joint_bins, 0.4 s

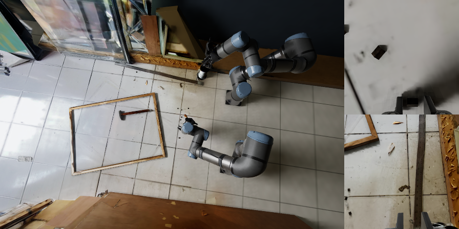R joints -73 -54 -112 -79 82 16, 372 -370 420, 45 -1 -89, -2 -100 0, 22. L joints -103 -105 -126 -38 90 95, 413 69 15, 0 0 -100, -94 33 0, 26. Camera 505 205 1368, 3 -20 -98, -99 -14 0

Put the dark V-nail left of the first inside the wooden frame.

128 128 128 128 128 128 64 128 128 128 128 128 128 1
